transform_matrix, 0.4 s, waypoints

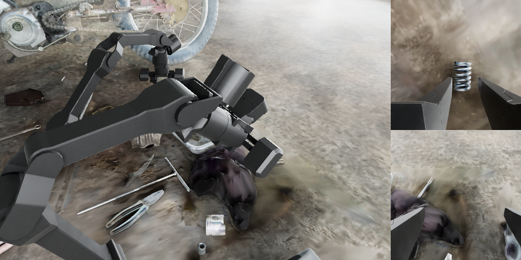R 356 -241 279, 75 2 -67, 2 -100 -1, 86. L 466 473 35, 9 15 -98, 86 -51 0, 29. Camera 18 -579 673, 40 69 -61, 87 -50 0
right matrix: 0.666 0.023 0.745 0.356 0.007 -1.000 0.024 -0.241 0.746 -0.011 -0.666 0.279; gripper: 0.086
left matrix: 0.506 0.857 0.094 0.466 0.844 -0.515 0.150 0.473 0.177 0.003 -0.984 0.035; gripper: 0.029

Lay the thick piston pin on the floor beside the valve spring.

right matrix: 0.666 0.023 0.746 0.356 0.007 -1.000 0.024 -0.241 0.746 -0.011 -0.666 0.279
left matrix: 0.419 0.904 0.085 0.452 0.893 -0.427 0.143 0.368 0.165 0.016 -0.986 0.098; gripper: 0.023
